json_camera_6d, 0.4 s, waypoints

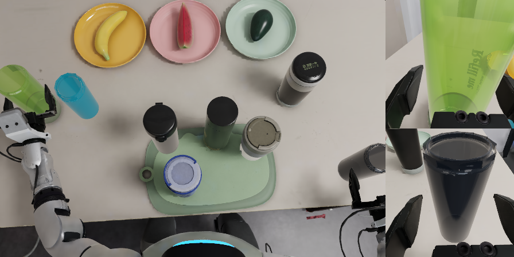R 400 96 831, -6 -89 45, 100 -6 2, 82. L -389 -85 876, -24 -93 28, 97 -23 7, 82. Camera 939, 0 -27 -96
{"right": {"position": [0.400, 0.096, 0.831], "rotation": [-0.008, -0.450, -0.893, 0.998, -0.058, 0.020], "gripper": 0.082}, "left": {"position": [-0.389, -0.085, 0.876], "rotation": [-0.003, -0.287, -0.958, 0.971, -0.230, 0.065], "gripper": 0.082}}

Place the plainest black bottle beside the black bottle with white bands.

{"right": {"position": [0.398, 0.071, 0.849], "rotation": [-0.013, -0.461, -0.887, 0.998, -0.061, 0.018], "gripper": 0.082}, "left": {"position": [-0.362, -0.026, 0.860], "rotation": [0.004, -0.276, -0.961, 0.985, -0.167, 0.052], "gripper": 0.082}}
